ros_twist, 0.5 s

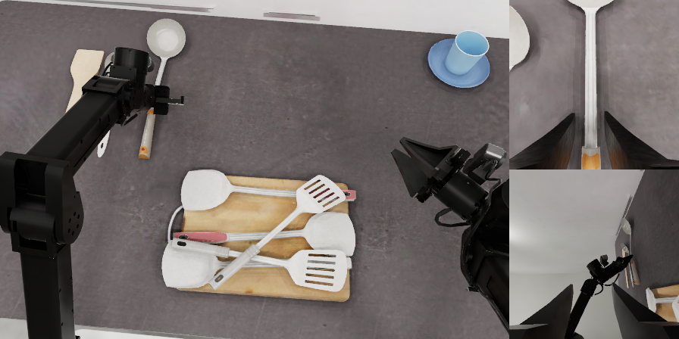R 393 -221 224, 64 77 0, -2 1 -100, 37. L 573 268 31, 54 0 -84, 1 -100 1, 28. Camera 35 1 854, 43 2 -90, 9 -100 2

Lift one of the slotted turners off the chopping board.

right_twist: {linear: {x: 0.000, y: 0.000, z: 0.000}, angular: {x: 0.00, y: 0.00, z: 0.00}}
right_gripper: {position: 0.037}
left_twist: {linear: {x: -0.084, y: -0.047, z: 0.084}, angular: {x: -0.01, y: 0.02, z: -0.15}}
left_gripper: {position: 0.028}
